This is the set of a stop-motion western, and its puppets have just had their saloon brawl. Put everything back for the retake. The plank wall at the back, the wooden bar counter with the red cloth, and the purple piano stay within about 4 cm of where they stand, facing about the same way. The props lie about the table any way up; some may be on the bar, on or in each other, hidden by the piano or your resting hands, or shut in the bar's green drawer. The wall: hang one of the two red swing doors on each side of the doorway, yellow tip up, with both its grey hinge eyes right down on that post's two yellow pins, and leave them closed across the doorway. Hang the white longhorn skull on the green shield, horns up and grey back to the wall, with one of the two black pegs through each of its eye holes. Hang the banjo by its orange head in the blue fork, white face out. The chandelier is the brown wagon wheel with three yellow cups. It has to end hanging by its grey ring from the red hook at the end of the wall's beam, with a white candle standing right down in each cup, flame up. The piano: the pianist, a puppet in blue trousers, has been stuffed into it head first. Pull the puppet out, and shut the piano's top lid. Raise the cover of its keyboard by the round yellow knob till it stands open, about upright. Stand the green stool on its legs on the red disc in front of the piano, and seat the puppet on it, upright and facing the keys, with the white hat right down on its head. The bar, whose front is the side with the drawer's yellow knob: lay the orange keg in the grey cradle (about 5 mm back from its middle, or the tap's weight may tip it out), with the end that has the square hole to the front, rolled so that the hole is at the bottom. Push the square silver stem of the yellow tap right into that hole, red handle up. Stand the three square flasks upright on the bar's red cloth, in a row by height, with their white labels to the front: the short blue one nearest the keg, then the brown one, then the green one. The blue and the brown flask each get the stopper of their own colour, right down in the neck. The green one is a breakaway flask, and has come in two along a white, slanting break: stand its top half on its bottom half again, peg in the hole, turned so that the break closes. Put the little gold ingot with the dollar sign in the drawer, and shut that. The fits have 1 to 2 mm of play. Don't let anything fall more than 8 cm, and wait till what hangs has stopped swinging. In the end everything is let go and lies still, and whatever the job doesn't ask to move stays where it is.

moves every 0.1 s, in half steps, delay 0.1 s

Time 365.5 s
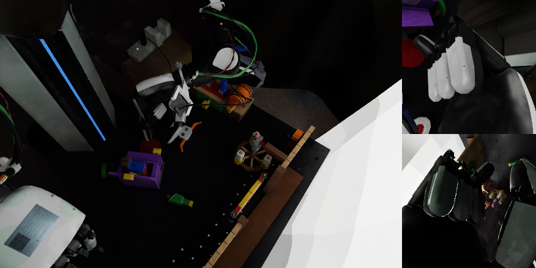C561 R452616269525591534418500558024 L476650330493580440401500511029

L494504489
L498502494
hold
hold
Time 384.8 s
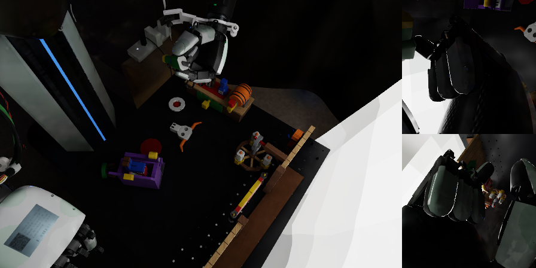C561 R452616269525591534418500558024 L491603347469451418496586450021

L505516526512496536490
L505516526515496536490
L505518529515496536490
L505514529513496538490
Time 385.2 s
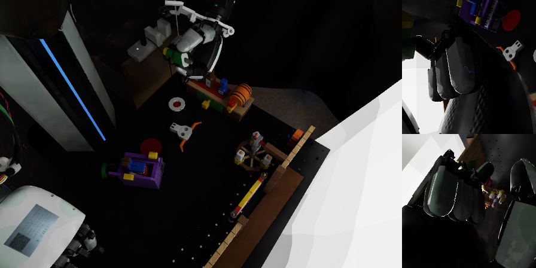C561 R452616269525591534418500558024 L491605352484452414474586456021

L503518530515494536490
L500518530514494535490
L500516533514494535490
L499516531515494536490
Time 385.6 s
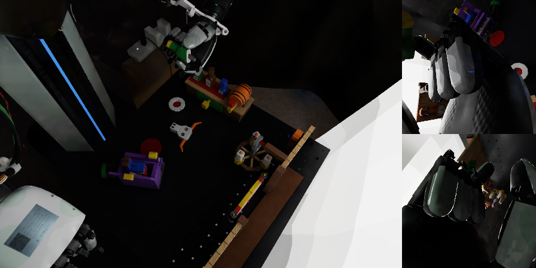C561 R452616269525591534418500558024 L493607357501456410454580461021

L500514533515492536490
L503514533514490535490
L507514535514488535490
L510516533515488534490
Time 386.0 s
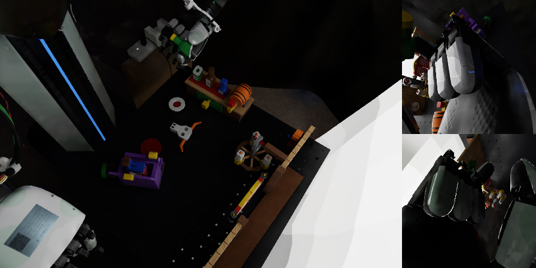C561 R452616269525591534418500558024 L494609362517466408438569463021

L507518532515486534490
L506518531515486534490
L501522532515484534490
L502522529514484535490
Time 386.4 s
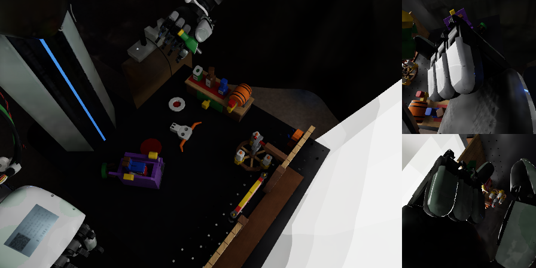C561 R452616269525591534418500558024 L497611367534480408427556461021

L499524528514482535490
L498524527513482533490
L495526526511480532490
L494528525510480533490
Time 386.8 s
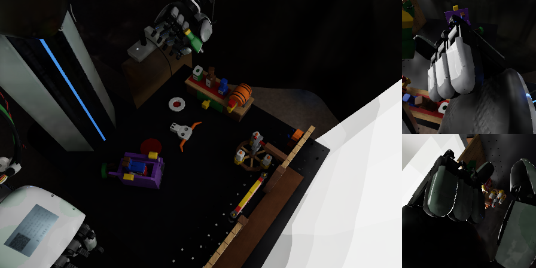C561 R452616269525591534418500558024 L498615372550496413422542453021

L494530525510478533490
L495530524507476532490
L492532523504476532490
L491534522503476533490
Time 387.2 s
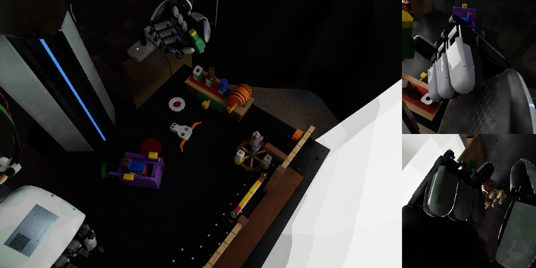C561 R452616269525591534418500558024 L499620377563512424424529442021

L490536520500474533490
L492536519497474532490
L492540519494474532490
L492542519493472533490
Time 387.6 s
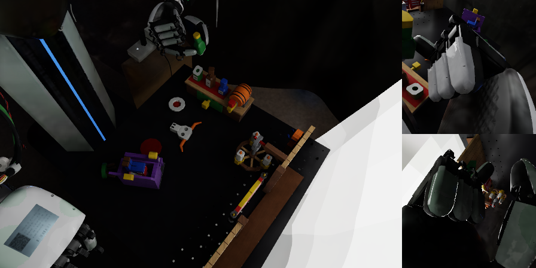C561 R452616269525591534418500558024 L500626380573524436432515428021

L490530510496484521490
L488528504495492514490
L494526502494494509490
L496528501496496508490
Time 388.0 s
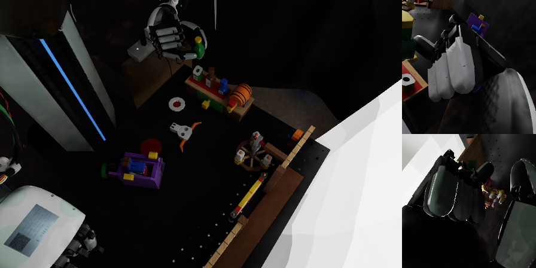C561 R452616269525591534418500558024 L499631382576532443439504421021

L496524501496496508490
L497520502498496507490
L498518501496498505490
L498518501496498505490
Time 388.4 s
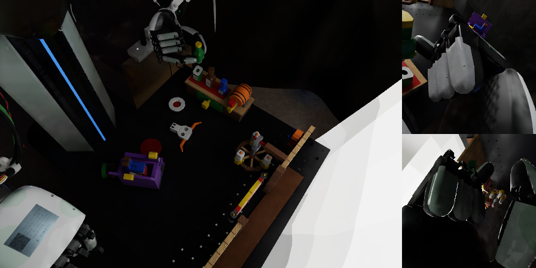C561 R452616269525591534418500558024 L499635383576534445441501419021

L500518500496496505490
L497512500496498505490
L496506498
hold
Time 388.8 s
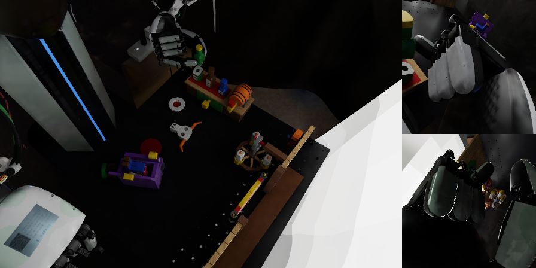C561 R452616269525591534418500558024 L499638383576536446443499418021

hold
hold
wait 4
L500506500
L497512500502498499490
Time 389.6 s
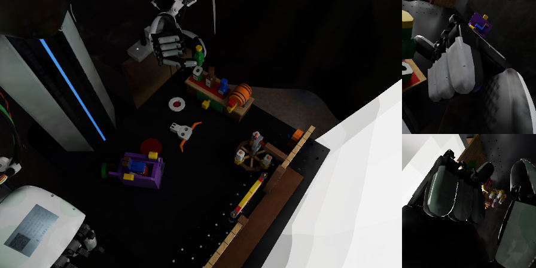C561 R452616269525591534418500558025 L499638383576536446442498418021

L497516500
L494516499502498499490
L496516498
L496514498
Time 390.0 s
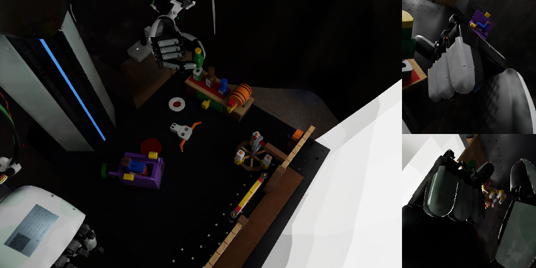C561 R452616269525591534418500558025 L498641383577535446443499418021

L497508500
hold
hold
hold
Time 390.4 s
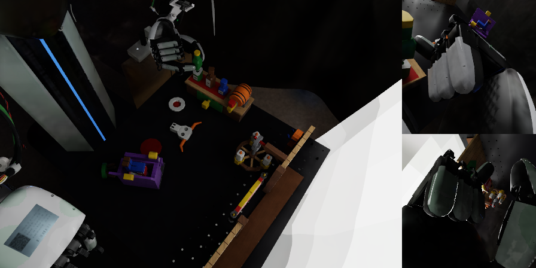C561 R452616269525591534418500558025 L498642383577535447443499418021

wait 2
L500498500500496500490
L500498500500494500490
hold
L496500498
hold
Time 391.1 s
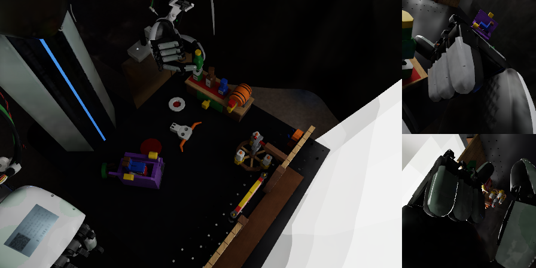C561 R452616269525591534418500558025 L499642383579535449446500416021

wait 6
L499498498
L500504500
L501510502502498499490
L501516502
L502518499500496500490
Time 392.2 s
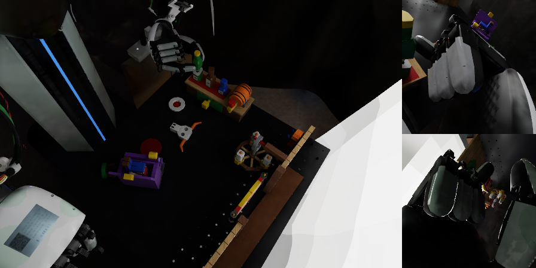C561 R452616269525591534418500558025 L498642383579535449446499416021

L502516499
L500516500
L500514500
L500514500
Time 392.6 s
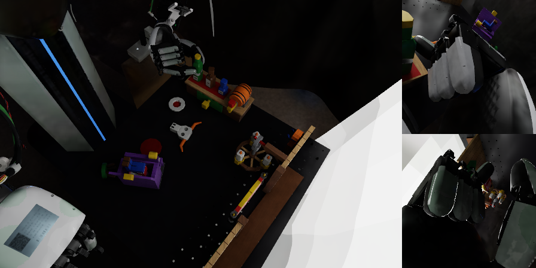C561 R452616269525591534418500558025 L498645383580535451448499415021

L501510502
L501506502
hold
hold
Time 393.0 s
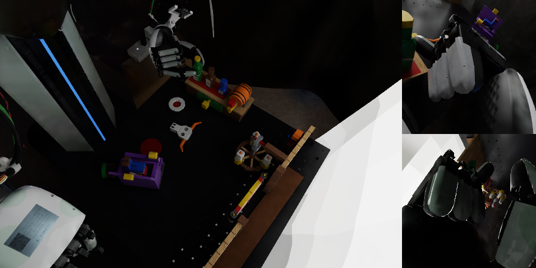C561 R452616269525591534418500558025 L498647383579535451447499415021

hold
L501500502500500500519
L500500500500500500519
L500500500500500500515
L500500500500500500509
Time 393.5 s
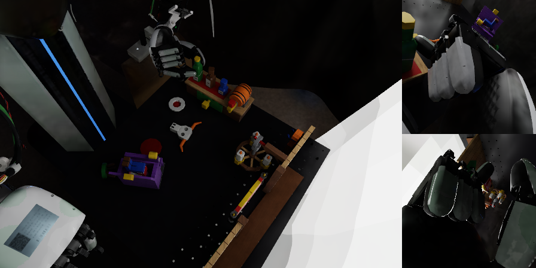C561 R452616269525591534418500558025 L498647383580535451448499415026

L500500500500500500506
L500500500500500500505
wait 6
R500482503498500487500 L492484506
R498464507496500475500 L482468513
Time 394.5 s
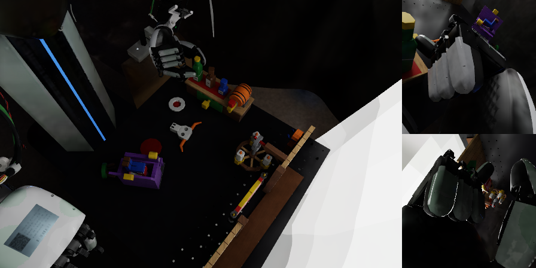C561 R452615269525591534418501558025 L498646383580535451448499415029

R494466512484496475500 L484448515501500504500
R490478517473490481500 L492436516503500508500
R488490524470486490500 L522430509504498509500
R486498525471486495500 L547432499504496509500
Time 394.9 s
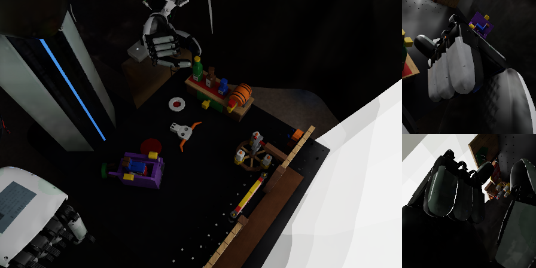C561 R452609271537590524417520552025 L495638385577540451448496415029

R489500516480490497500 L545446496503496500500
R491504514483490500500 L551450494503498500500
R492504516477490502500 L557452489504498509500
R492504516478490504500 L560450490505498504500
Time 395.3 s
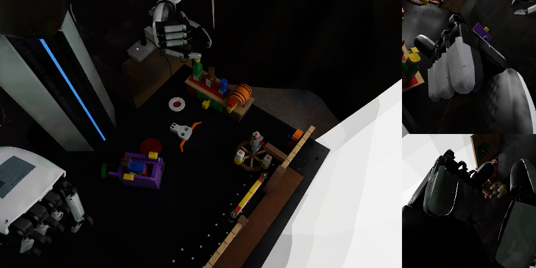C561 R450609274537593510414530540025 L504631385573551455451493413029

R493506520479486506505 L566444488504498502500
R493506518478486504505 L570446487505498506500
R492508516481488504505 L568446487504498502500
R492508516480488507506 L572444489504496502500
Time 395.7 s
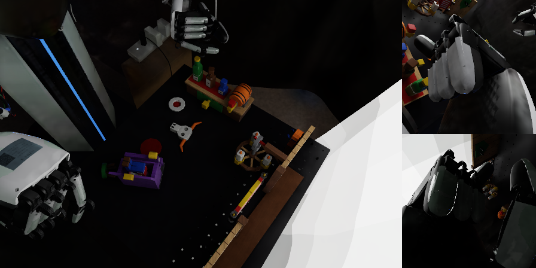C561 R450609278534594500410532528025 L515623382570558458454491412029

R492508516478486507505 L573448487503496508500
R495508516479486506505 L573448490502496503500
R492512519477484510506 L578460491502494503500
R490514520474482512506 L583478490503492508500
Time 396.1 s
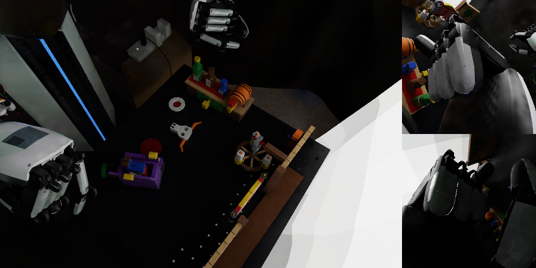C561 R449610280530595489407532516026 L525619380564566460455490411029

R493510518483488508506 L565482493500492503500
R493512518483486508506 L535484496498494497500
R492514519476480511506 L508494497
R489520526474476515507 L500500500
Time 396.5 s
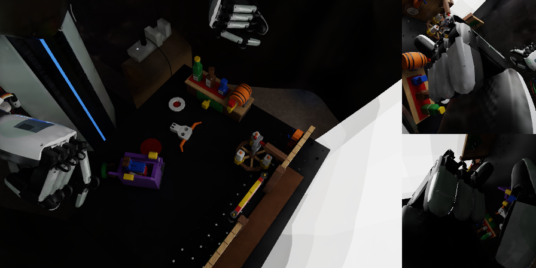C561 R448612283527594478404528501027 L534616379564568464459490409029

R488520527475476516506
R489520526476476515506
R489522526478474514506
R488522524478472514507
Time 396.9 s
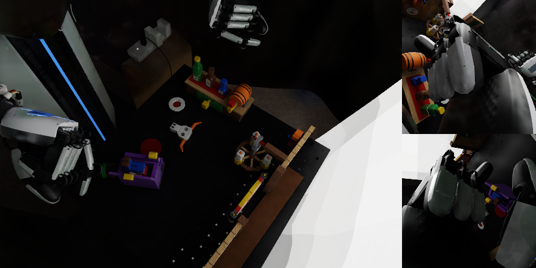C561 R447615287523591466403517481029 L534616379564568464459490409029

R486524525479472516506
R487524522479472516507
R487524522479472516506
R488526524482470516507
